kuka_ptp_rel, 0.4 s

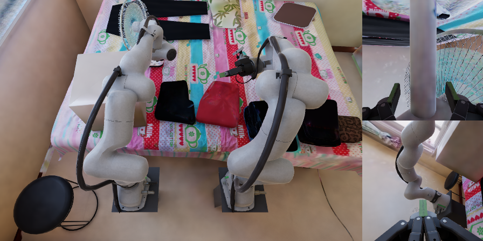R joints -10 25 -9 -108 66 56 -78, 471 -182 346, -38 92 9, 44 26 -86, 0. L joints -7 55 -2 -66 99 145 68, 916 232 196, 82 44 -37, -47 88 0, 78. Camera -195 35 1133, 45 -1 -89, 0 -100 1

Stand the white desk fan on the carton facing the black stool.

R: GRIP(0.2)
L: PTP_REL {A1 0.39, A2 -0.06, A3 -0.67, A4 -0.10, A5 0.20, A6 -0.24, A7 0.30}
L: GRIP(76.9)
